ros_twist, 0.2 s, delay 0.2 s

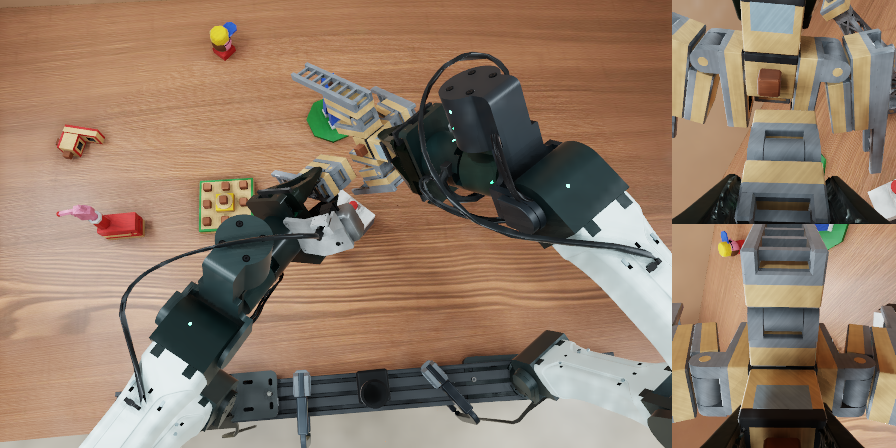R 286 -34 286, 53 51 -68, -57 -38 -73, 31. L 251 57 250, 76 -57 -30, -59 -42 -69, 31. Camera -4 50 883, 31 -1 -95, -7 -100 -1

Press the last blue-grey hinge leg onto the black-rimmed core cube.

right_twist: {linear: {x: 0.000, y: 0.000, z: 0.000}, angular: {x: 0.00, y: 0.00, z: 0.00}}
right_gripper: {position: 0.015}
left_twist: {linear: {x: 0.001, y: -0.006, z: -0.001}, angular: {x: -0.01, y: -0.01, z: -0.02}}
left_gripper: {position: 0.016}
